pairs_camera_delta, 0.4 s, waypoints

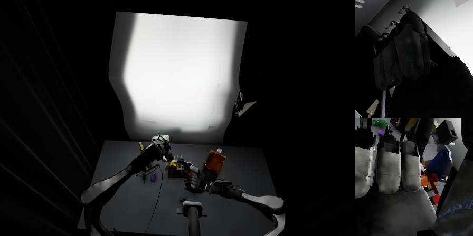R 56 294 1037, -50 -86 9, 71 -47 -52, 34, tips 31 106 75, 33 45 81, 25 75 10, 40 75 -2, 55 74 -17. L -42 207 1025, 76 48 44, -15 -53 84, 37, tips 34 -105 71, 35 -42 73, 16 -73 11, 30 -72 -4, 44 -72 -18. Camera 1166, 3 -68 -73

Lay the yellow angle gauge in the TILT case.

R: position x=-47 y=+7 z=+8 rotation rx=-24.8 ry=-18.5 rz=+21.9 grip=+7 thumb thumb_x=+0 thumb_y=+0 thumb_z=+0 index index_x=+0 index_y=+0 index_z=+0 little little_x=+0 little_y=+0 little_z=+0 | L: position x=+0 y=+0 z=+0 rotation rx=+0.1 ry=+0.0 rz=+0.0 grip=+5 thumb thumb_x=+0 thumb_y=+1 thumb_z=+0
